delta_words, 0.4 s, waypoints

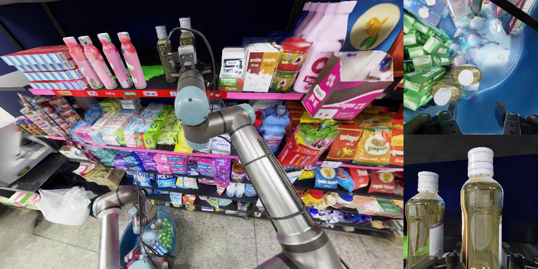R -56 162 551, -7 0 100, 100 0 7, 52. L -650 1476 330, 0 100 0, -100 0 5, 56. Camera 1773, -6 70 71, 100 8 0

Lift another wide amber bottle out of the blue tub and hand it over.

R right 0 close 40 L right 16 down 39 near 29 tipaway 0 open 1
